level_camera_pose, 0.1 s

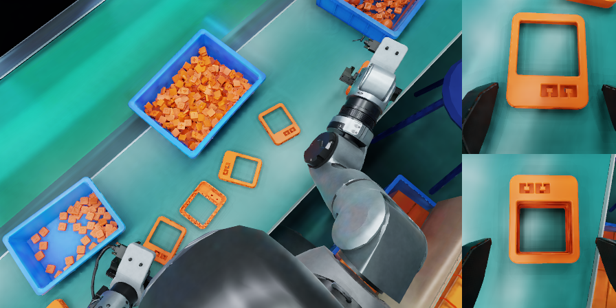R 295 716 373, 32 83 46, 83 0 -56, 81. L -148 759 19, 32 73 61, 90 -3 -44, 81. Camera 776, 0 96 29, 100 0 0
R574679343532583546583500444081 L463690255532573561590497456081

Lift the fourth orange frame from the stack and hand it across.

R574684343532583545582500443081 L463690255532573561590497456082
